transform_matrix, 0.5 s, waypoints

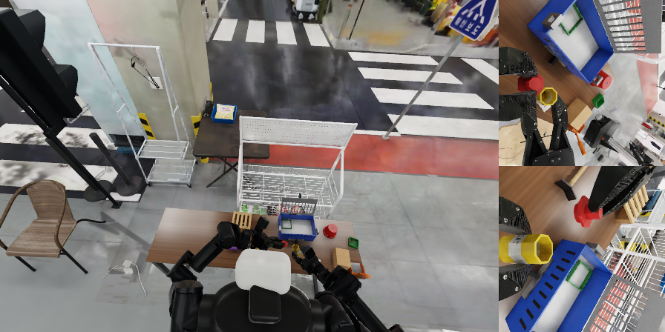R 335 -232 124, 67 30 -69, 55 -81 19, 36. L 349 -143 192, 18 -81 -56, -78 -46 43, 18. Camera -51 58 1303, 64 0 -77, 4 -100 3
right matrix: 0.503 0.551 0.666 0.335 0.501 -0.814 0.295 -0.232 0.705 0.185 -0.685 0.124; gripper: 0.036
left matrix: 0.606 -0.776 0.178 0.349 -0.358 -0.465 -0.810 -0.143 0.711 0.427 -0.559 0.192; gripper: 0.018

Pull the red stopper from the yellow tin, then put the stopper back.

right matrix: 0.500 0.559 0.662 0.327 0.479 -0.815 0.327 -0.207 0.722 0.154 -0.675 0.107; gripper: 0.000
left matrix: 0.604 -0.778 0.174 0.342 -0.361 -0.462 -0.810 -0.177 0.710 0.426 -0.560 0.175; gripper: 0.000
